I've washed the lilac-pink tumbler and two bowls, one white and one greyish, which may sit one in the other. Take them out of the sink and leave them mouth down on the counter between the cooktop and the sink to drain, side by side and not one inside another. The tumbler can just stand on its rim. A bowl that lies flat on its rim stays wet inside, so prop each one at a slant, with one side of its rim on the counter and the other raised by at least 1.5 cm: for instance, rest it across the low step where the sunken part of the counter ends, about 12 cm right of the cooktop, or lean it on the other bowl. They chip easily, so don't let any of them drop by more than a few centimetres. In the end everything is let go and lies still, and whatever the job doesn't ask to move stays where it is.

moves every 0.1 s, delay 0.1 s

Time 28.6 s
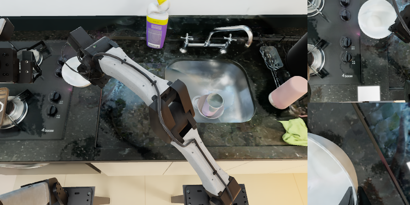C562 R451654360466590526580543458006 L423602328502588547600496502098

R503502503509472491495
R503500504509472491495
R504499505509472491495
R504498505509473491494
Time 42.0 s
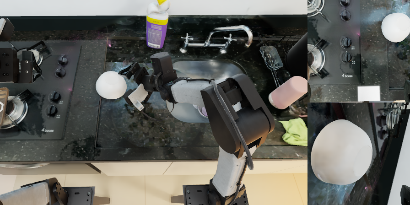C562 R483658359423554535454416528097 L423602328502588547600496502098

R532499502488526510500
R533503502487526510500
R534505502487527510500
R534504503487527510500
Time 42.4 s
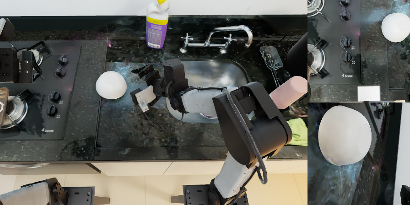C562 R493657358428551547470416545097 L423602328502588547600496502098

R534504503487527511500
R534504504488527511500
R534504503488527511500
R535505503488527511500
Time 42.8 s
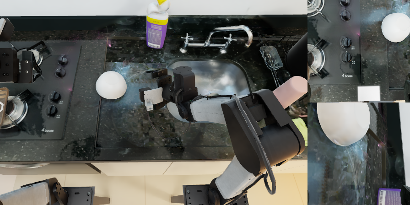C562 R503658357435551557490420560097 L423602328502588547600496502098

R535504503489528511500
R535504503489528511500
R535505503489528511500
R536504503490528511500
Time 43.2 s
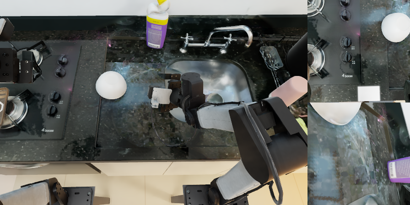C562 R513660356445553565513429569097 L423602328502588547600496502098

R536505503490528511500
R537505503490528511500
R537506502490527511500
R537507500490527511500
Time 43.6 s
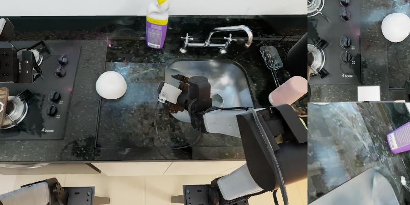C562 R523661356457556571536439570097 L423602328502588547600496502098

R536508499490527511500
R536508500490527511500
R537508500490528511500
R537508500490528511500
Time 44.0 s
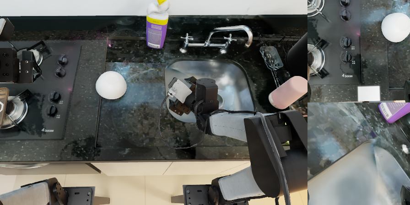C562 R533663356467560573556450566097 L423602328502588547600496502098

R536508499490527510500
R536507499491527510500
R536505501492527510500
R536504503493527510500
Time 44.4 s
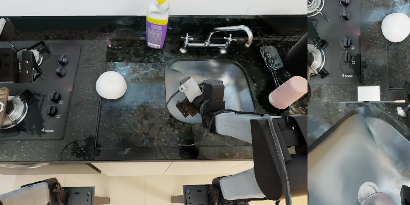C562 R545667354480568570577466554097 L423602328502588547600496502098

R535502504493527510500
R535500507494527510500
R535498510495527509500
R535499511495527509500
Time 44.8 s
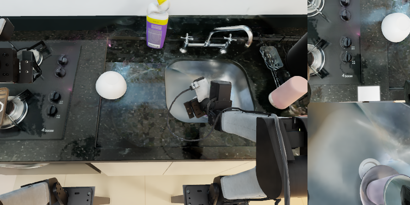C562 R555671351490576564591480537097 L423602328502588547600496502098

R535502510494527509500
R535506508493527509500
R525506508495520506500
R523506508496518505500
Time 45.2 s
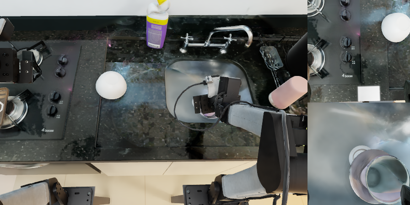C562 R565672352498581559599492515097 L423602328502588547600496502098

R522506508496517504500
R523507507495517504500
R518505508497513502500
R516505509497512501500
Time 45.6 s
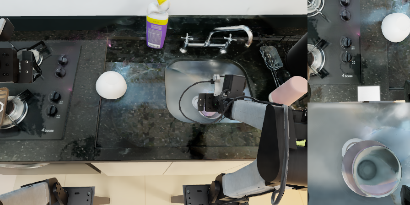C562 R570674351501584554600498501097 L423602328502588547600496502098

R514506509497511501500
R515507508497511501500
R515508508497511501500
R515508508497510501500
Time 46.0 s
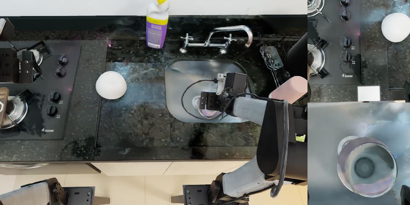C562 R572675352502586550600501493097 L423602328502588547600496502098

R515508508497510501500
R513506508498509500500
R510504508499507499500
R508503508499505498500
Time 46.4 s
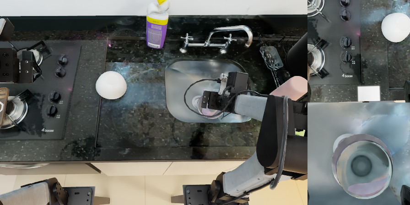C562 R574677352503588548599504486097 L423602328502588547600496502098

R508502507499504498500
R507502507499503498500
R507502507500503498500
R506502505500503498500
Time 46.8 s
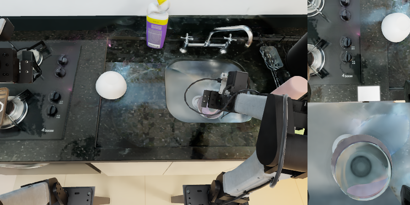C562 R575677353504588547599504485097 L423602328502588547600496502098

R505502503
R503500504
R501499503
R500499502
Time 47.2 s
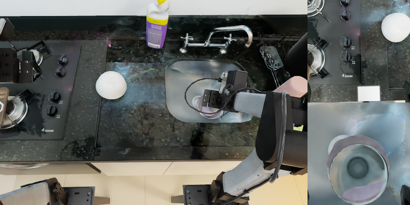C562 R576678353506588547598502482097 L423602328502588547600496502098

hold
hold
hold
R502512503
R505523505
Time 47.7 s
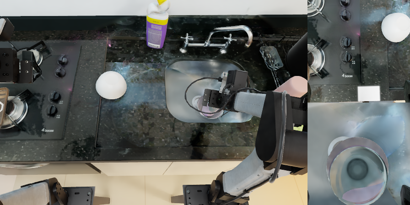C562 R577678354507588548598502482097 L423602328502588547600496502098

R505532506
R504532507
R502525510
R502520511
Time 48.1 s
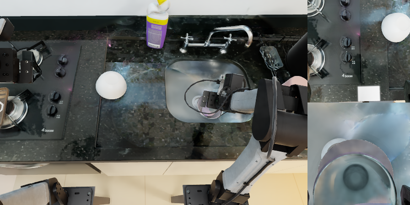C562 R578687357507588547598502481097 L423602328502588547600496502098

R501511506
R499506502
hold
hold
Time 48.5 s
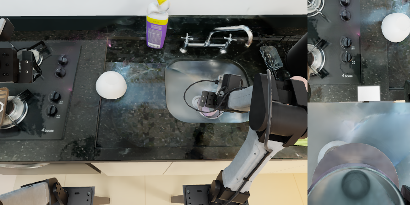C562 R579691360507588547598502481097 L423602328502588547600496502098

R499501499500498500492
R499501499499498500492
R499501499499498500484
R499502499499499501484
R499502498499499501484
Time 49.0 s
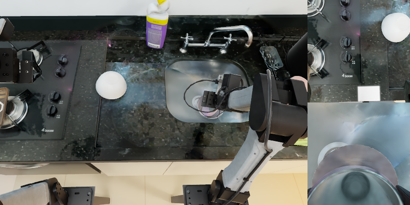C562 R579691360508588548598502482080 L423602328502588547600496502098

R499501498499499501484
R499501498499500500484
R499501498499500500492
R499501498500500500492
